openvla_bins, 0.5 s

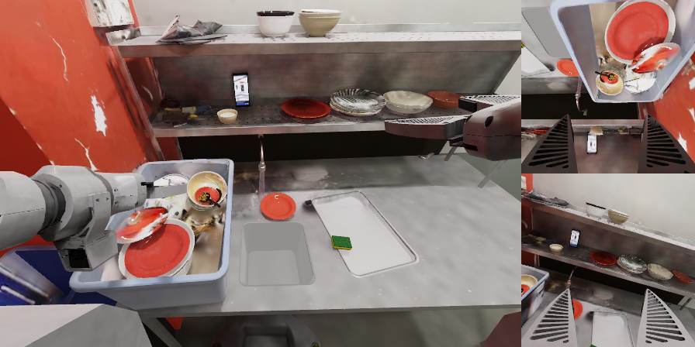R 288 -102 365, -3 -31 95, 95 -30 -6, 119. L -236 35 472, 3 -1 100, -100 2 3, 119. Base. Head 0 39. Camera 852, 0 -78 -63

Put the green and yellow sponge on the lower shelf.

128 128 128 128 128 128 253 128 128 128 128 128 128 255 148 127 127 128 128
